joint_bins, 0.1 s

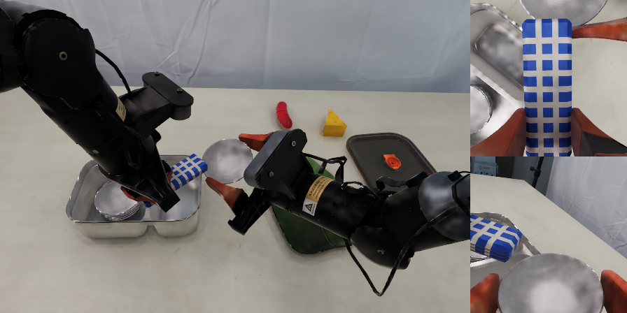R joints 35 104 -30 -19 -59 -9, 318 -5 151, 63 75 -20, 77 -56 30, 77. L joints -36 87 -63 -6 56 17, 259 94 163, 19 -21 -96, -75 -66 0, 33. Camera -7 -6 485, 71 -1 -70, 1 -100 2

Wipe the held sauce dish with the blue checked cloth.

128 128 128 128 128 128 166 127 130 129 129 126 126 52
